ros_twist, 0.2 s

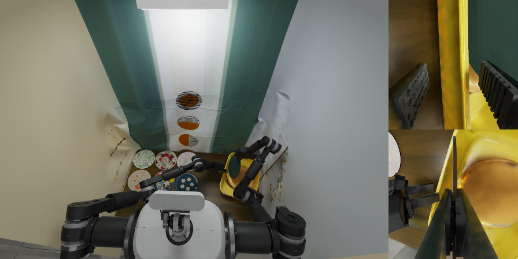R 514 -340 202, 11 32 -94, 1 -95 -32, 2. L 481 -236 77, 8 -69 -72, -29 -70 65, 46. Camera -109 -58 1276, 63 3 -77, 4 -100 -1

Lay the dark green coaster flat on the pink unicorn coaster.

right_twist: {linear: {x: -0.003, y: -0.003, z: 0.040}, angular: {x: -0.01, y: -0.10, z: -0.06}}
right_gripper: {position: 0.000}
left_twist: {linear: {x: -0.003, y: 0.012, z: 0.019}, angular: {x: 0.00, y: 0.00, z: 0.00}}
left_gripper: {position: 0.046}
